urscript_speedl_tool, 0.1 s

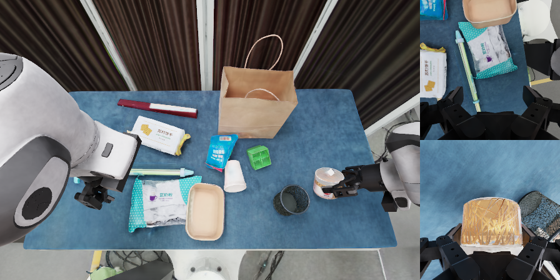R 377 710 163, -58 81 8, -67 -42 -61, 74. L -204 481 122, -1 100 -3, -22 -3 -98, 85. Camera 776, 0 92 40, 100 0 0

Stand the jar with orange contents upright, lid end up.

speedl(in_tool([0.047, 0.009, -0.027, 0.11, -0.51, -0.52]), a=5) # right
rq_move(149) # right
speedl(in_tool([0.000, 0.000, 0.000, 0.00, 0.00, 0.00]), a=5) # left
rq_move(0) # left
